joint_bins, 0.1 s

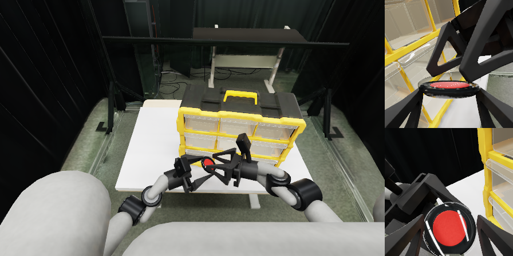R joints 29 39 -8 -135 20 18 -45, 401 -7 204, 36 91 -19, 88 -40 -25, 58. L joints 22 40 -18 -110 4 -31 -38, 402 11 177, 39 -92 -1, -89 -38 -27, 59. Torso joints 627. Camera 64 58 704, 70 0 -72, 0 -100 0

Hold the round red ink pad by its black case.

120 132 125 123 128 144 131 144 128 128 128 128 128 128 128 154 128
